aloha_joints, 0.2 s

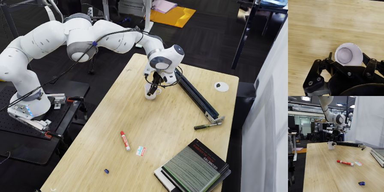R joints 7 56 22 -75 -9 107 29, 566 283 55, -42 2 -91, 4 100 0, 88. Camera 756 -743 1061, -15 69 -71, 98 21 0
[0.118, 0.985, 0.392, -1.309, -0.158, 1.875, 0.502, 1.00]

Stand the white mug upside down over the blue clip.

[0.119, 0.989, 0.391, -1.299, -0.160, 1.868, 0.501, 1.00]
